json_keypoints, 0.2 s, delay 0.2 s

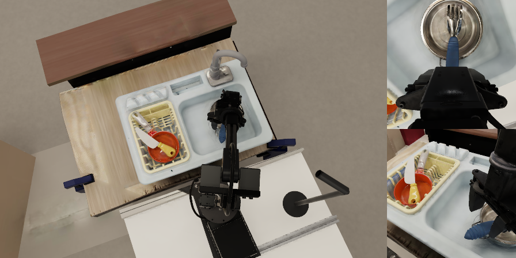R 185 -100 84, -10 6 -99, -56 -83 1, 45. Camera -36 81 1001, 26 -10 -96, -38 -92 0
{"arm": {"points": [197.4, -107.2, 203.1, 203.4, -73.0, 83.7, 167.3, -127.1, 84.1]}}

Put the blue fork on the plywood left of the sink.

{"arm": {"points": [195.6, -110.8, 199.0, 201.9, -75.6, 80.0, 164.7, -128.2, 80.0]}}
